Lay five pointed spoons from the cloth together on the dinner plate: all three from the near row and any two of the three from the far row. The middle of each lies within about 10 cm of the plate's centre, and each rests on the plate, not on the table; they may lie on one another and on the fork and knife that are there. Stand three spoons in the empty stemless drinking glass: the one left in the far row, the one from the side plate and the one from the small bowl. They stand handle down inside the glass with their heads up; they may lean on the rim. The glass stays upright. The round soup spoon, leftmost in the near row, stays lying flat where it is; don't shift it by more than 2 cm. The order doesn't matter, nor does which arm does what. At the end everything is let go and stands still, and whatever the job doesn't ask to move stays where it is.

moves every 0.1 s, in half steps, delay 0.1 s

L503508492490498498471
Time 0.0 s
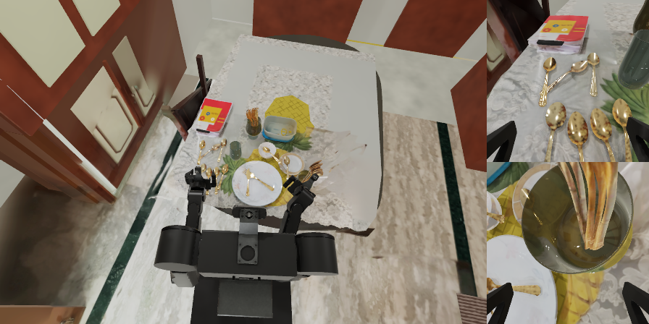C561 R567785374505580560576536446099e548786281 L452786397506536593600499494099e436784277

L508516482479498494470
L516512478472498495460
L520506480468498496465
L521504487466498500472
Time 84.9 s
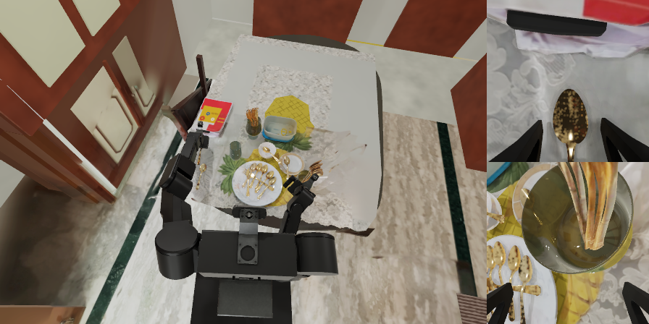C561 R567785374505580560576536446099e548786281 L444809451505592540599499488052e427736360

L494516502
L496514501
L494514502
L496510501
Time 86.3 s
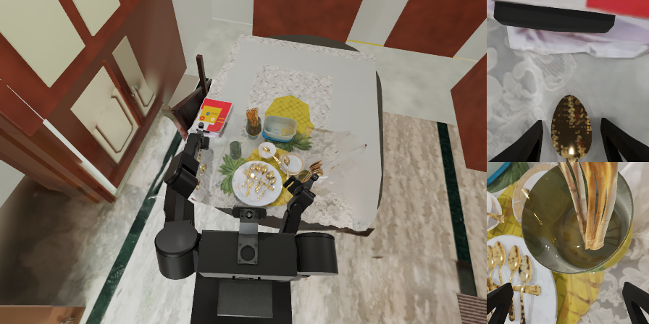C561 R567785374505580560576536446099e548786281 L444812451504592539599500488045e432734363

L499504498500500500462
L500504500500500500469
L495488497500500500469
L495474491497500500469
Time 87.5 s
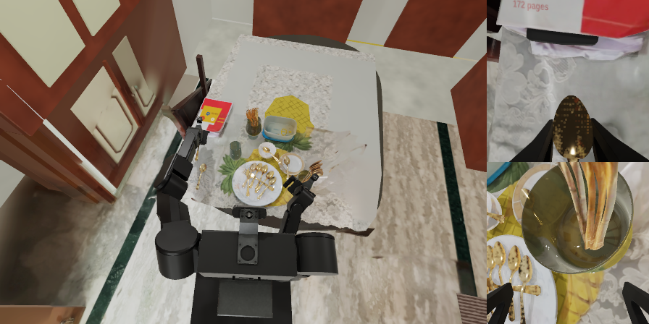C561 R567785374505580560576536446099e548786281 L443798450502592539599502488033e421736358

hold
hold
hold
hold
hold
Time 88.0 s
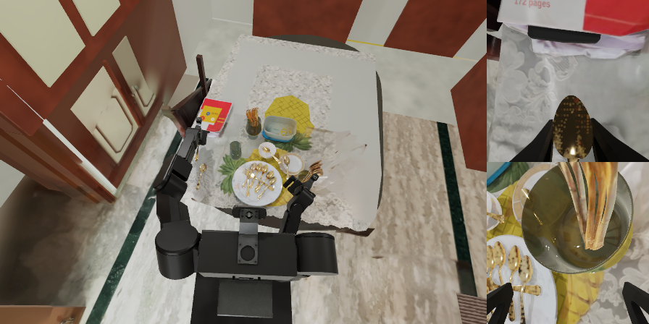C561 R567785374505580560576536446099e548786281 L443799450503592539599501489033e420737357

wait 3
L518482500510502496490
L536464498519504494490
L558442497529510491490
L574426500536514490490
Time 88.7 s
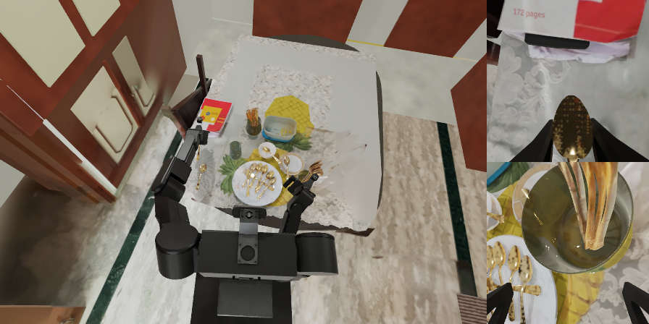C561 R567785374505580560576536446099e548786281 L446795449506589546599499489033e418739354

L580414497539516490490
L577414494539514490490
L570416492539512490490
L567420489537512491490
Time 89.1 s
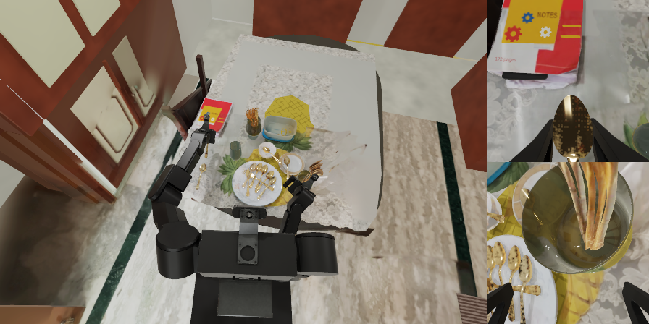C561 R567785374505580560576536446099e548786281 L460780449517573566598495480033e415745349

L563424488537512491490
L560426487539512490490
L556432486538510489490
L554438485536508490490e517532480
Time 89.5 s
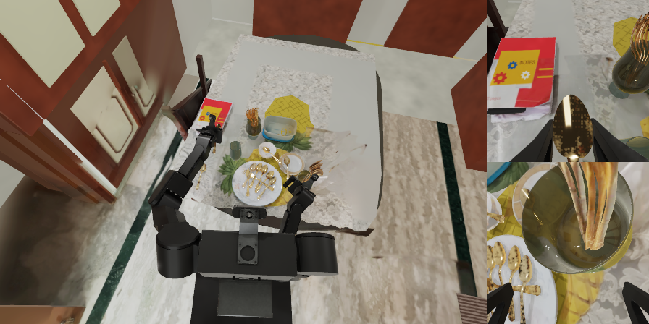C561 R567785374505580560576536446099e548786281 L472764446528549583596494471033e415750344

L554442485536508490490e521534482
L562448483535508486490
L559454483536506487490
L551458482536504487490
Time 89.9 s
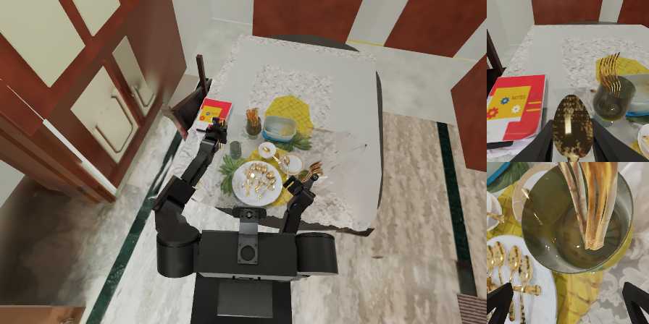C561 R567785374505580560576536446099e548786281 L480753444534523591594495467033e418755341

L545468485534502487490
L544474483534500487490
L536484487528500489490
L528496492519500491490
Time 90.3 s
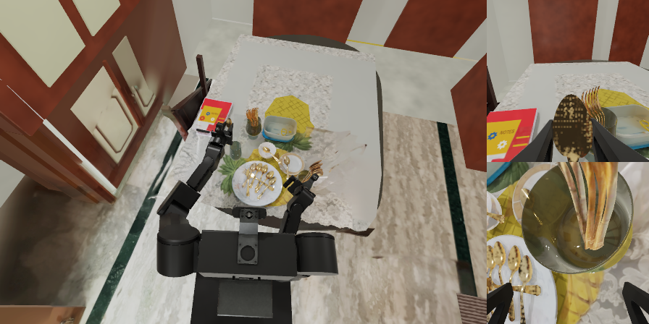C561 R567785374505580560576536446099e548786281 L487747441535497594593494465033e422760338

L517498496516498494490
L519498497515498495490
L516504497507498496490
L511508501
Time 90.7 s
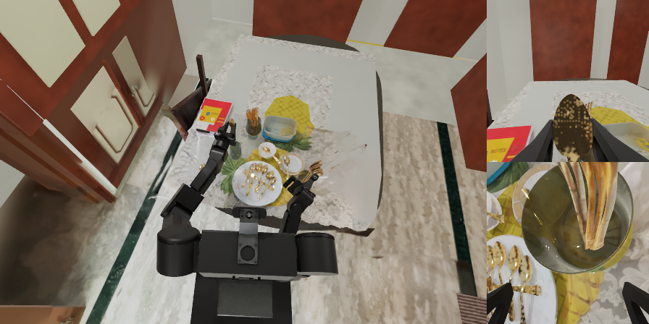C561 R567785374505580560576536446099e548786281 L489745440534486593594494465033e424762337

L507504502
L505502503
L505502503
L507502502
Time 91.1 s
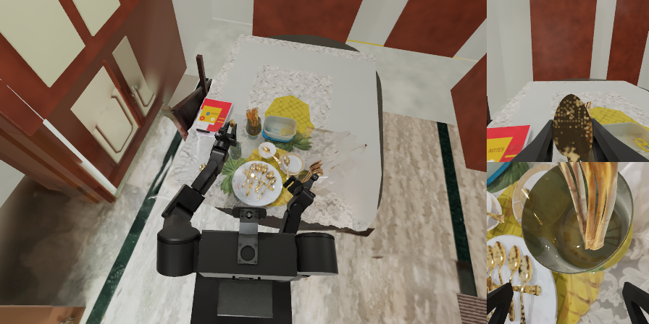C561 R567785374505580560576536446099e548786281 L490745440534486593594494465033e425763336

L506500500
hold
hold
hold
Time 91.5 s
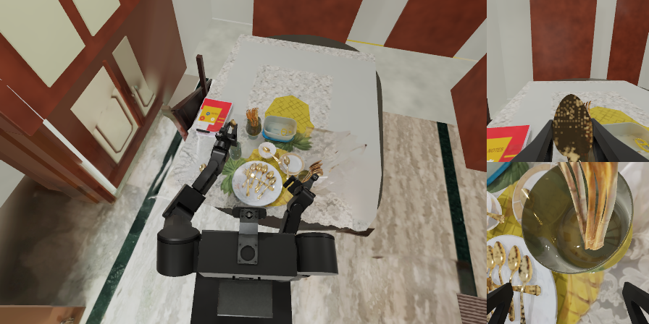C561 R567785374505580560576536446099e548786281 L490746440534486593594494465033e426763336

L504504499507498496490
L507506496512496492490
L508536491508496493490
L505556485506496495490
L498572486
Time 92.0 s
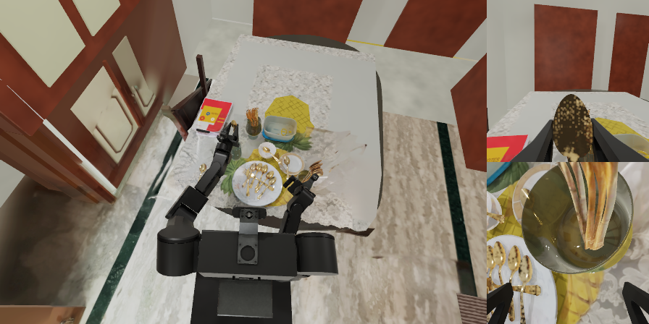C561 R567785374505580560576536446099e548786281 L491747439530475592594493467033e429765335

L500578487
L500574487
L500572487
L502550490
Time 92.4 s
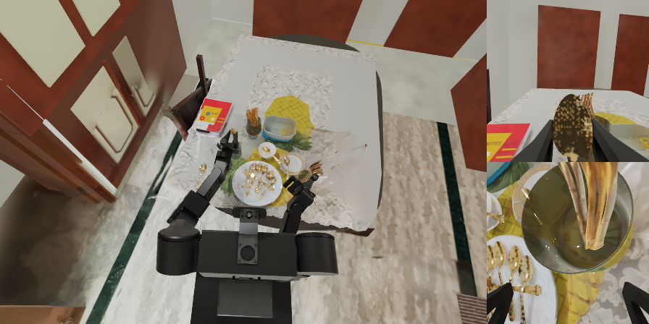C561 R567785374505580560576536446099e548786281 L490759437528474592595492469033e430769331

L503544492
L505536490
L505540490
L504542489
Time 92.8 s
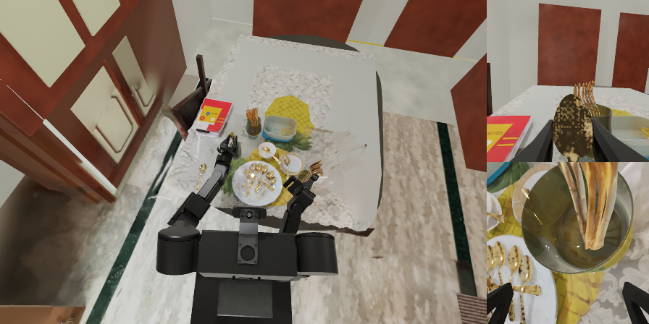C561 R567785374505580560576536446099e548786281 L490767435528475593595492469033e431770330

L505528493
L506520495
L508518493
L506522492
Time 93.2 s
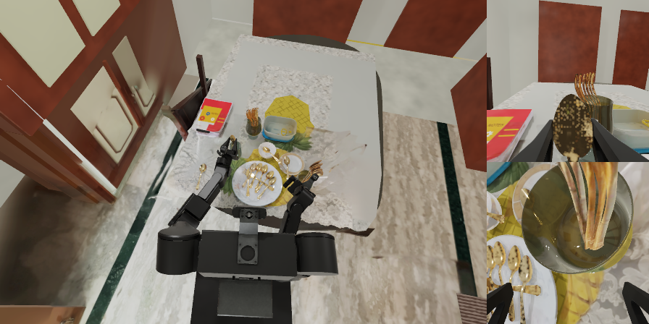C561 R567785374505580560576536446099e548786281 L490770435528475593595492469033e431771329

L506524492
L503524492
L505520493
L506514495
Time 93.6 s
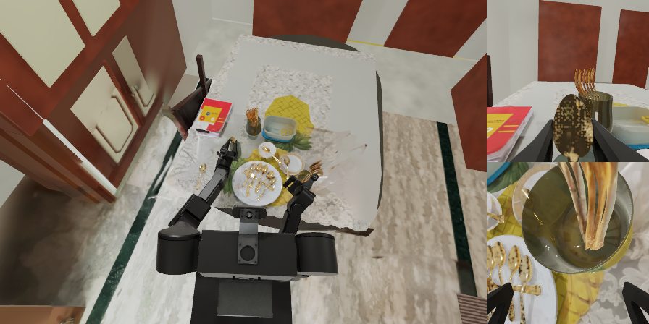C561 R567785374505580560576536446099e548786281 L489773434528475593595492469033e432771328

L506510495
L506506495
L506506495
L506506495
L506506495
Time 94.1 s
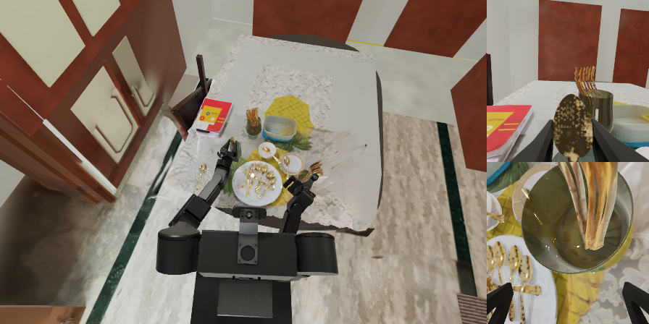C561 R567785374505580560576536446099e548786281 L490774434528475593595492469033e432771328

L505504496
hold
hold
hold
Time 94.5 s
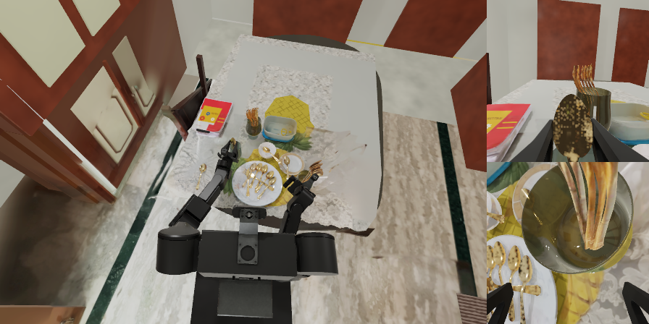C561 R567785374505580560576536446099e548786281 L490774434529476593595492468033e432771328

L500500497500500500514
L500498497500500500512
L499500496498500501511
L499500496
L493490482
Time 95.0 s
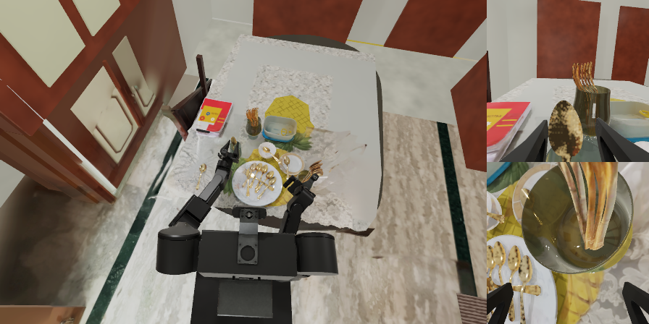C561 R567785374505580560576536446099e548786281 L491775433529477593594492468043e431772327

L487484469
L480476446
L471472435
L476474454
